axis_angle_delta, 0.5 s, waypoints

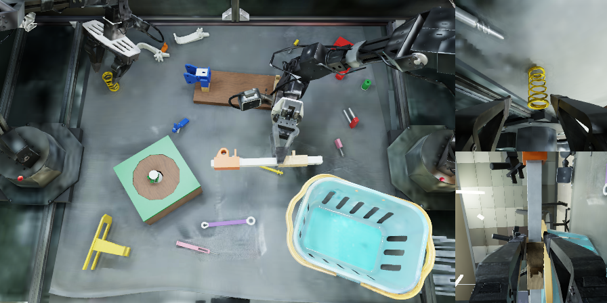R -24 -93 145, -97 26 -1, 1 0 -100, 18. L 229 325 53, -42 29 -86, -57 -82 1, 50. Camera -248 -5 862, 32 2 -95, 2 -100 -2

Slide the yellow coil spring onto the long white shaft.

right position: 0.0 0.0 0.0; rotation: -0.26 -0.81 0.52 0.8; gripper: 0.0
left position: -0.5 0.2 -0.9; rotation: -0.23 -0.75 0.62 0.5; gripper: 4.9
